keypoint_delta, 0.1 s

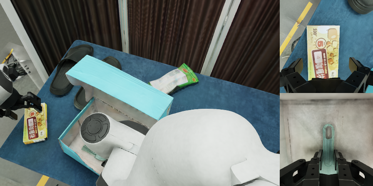R -67 827 284, 10 98 16, -52 19 -84, 20. L -393 788 414, 20 98 4, 95 -20 22, 85. Camera 859, 0 84 54, 100 0 0

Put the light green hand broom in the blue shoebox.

R501500503491503485511496518 L500500500
